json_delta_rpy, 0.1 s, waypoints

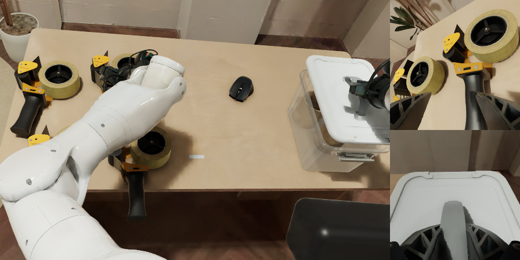R 593 -338 248, 77 3 -64, 5 -100 1, 24. L 601 298 134, 56 45 -70, 4 -85 -52, 52. Camera -33 203 853, 57 -14 -81, 0 -99 17

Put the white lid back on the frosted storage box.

{"right": {"position": {"x": 1.2, "y": -2.1, "z": -14.1}, "rotation": {"roll": 0.0, "pitch": 0.0, "yaw": -0.5}, "grip": 0.00}, "left": {"position": {"x": 0.1, "y": 0.4, "z": 0.6}, "rotation": {"roll": -0.3, "pitch": 0.1, "yaw": 0.0}, "grip": 0.62}}
